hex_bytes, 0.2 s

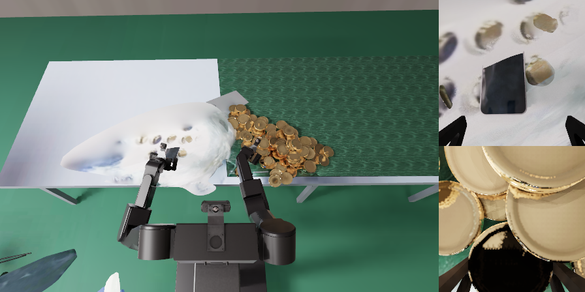R 172 1374 670, 25 90 34, 81 0 -59, 72. L -298 1224 587, 18 75 64, 96 -1 -26, 99. Camera 1392, -1 88 47, 100 2 0

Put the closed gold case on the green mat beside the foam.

7987D87BD800800800AE5800800800800800800000
